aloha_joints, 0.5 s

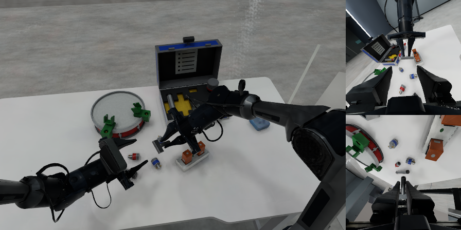R joints 25 102 -65 50 50 50, 293 -22 131, -1 67 -75, -82 -42 -37, 12. L joints -33 84 -16 27 -51 13, 249 65 158, 59 -76 -28, -79 -46 -39, 60. Camera -107 13 723, 65 -8 -76, -10 -99 2
[-0.569, 1.475, -0.272, 0.477, -0.887, 0.232, 0.61, 0.444, 1.781, -1.137, 0.872, 0.871, 0.876, 0.12]

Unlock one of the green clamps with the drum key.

[-0.574, 1.510, -0.280, 0.521, -0.955, 0.204, 0.62, 0.444, 1.779, -1.140, 0.872, 0.871, 0.876, 0.00]
